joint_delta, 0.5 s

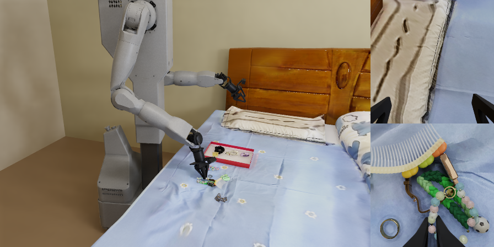R joints 15 -14 1 77 -55 -27 -38, 377 -383 31, 30 -25 -92, -66 -75 0, 9. L joints -5 9 0 -96 0 40 0, 597 287 286, 77 7 -63, -3 -99 -15, 89. Torso joints -239. Base. Camera 464 -1918 893, -12 93 -34, 99 12 0

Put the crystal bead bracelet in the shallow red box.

R519516466580505446463495 B500500500
